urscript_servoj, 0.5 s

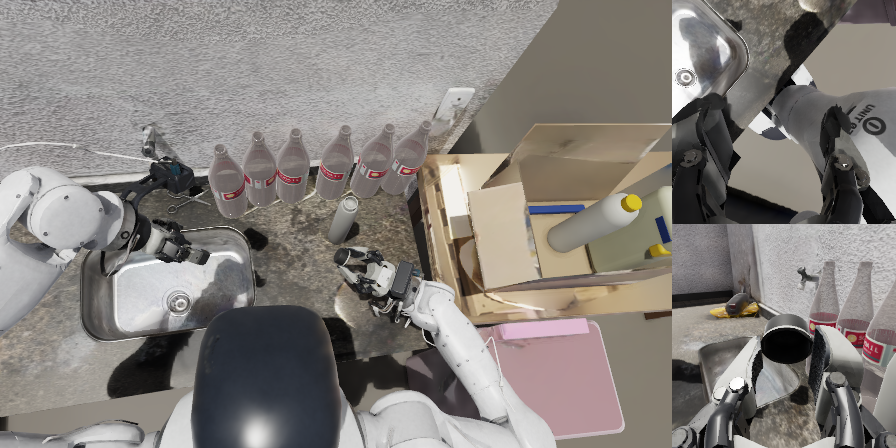R joints 66 24 -79 -122 -37 -40 -27, 343 -180 264, 42 85 32, 90 -44 1, 37. L joints 95 51 -130 -98 -77 -2 -77, 331 113 429, 2 -51 -86, -56 -72 41, 65. Camera 102 -21 1194, 32 -15 -94, -8 -99 13
servoj([1.1576, 0.4258, -1.3727, -2.1212, -0.6507, -0.6914, -0.4677]) # right
rq_move(176) # right
servoj([1.6568, 0.8832, -2.2641, -1.7032, -1.3461, -0.0315, -1.3467]) # left
rq_move(116) # left

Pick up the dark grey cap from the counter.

servoj([1.2038, 0.4732, -1.4221, -2.1058, -0.6880, -0.7285, -0.5615]) # right
rq_move(255) # right
rq_move(115) # left
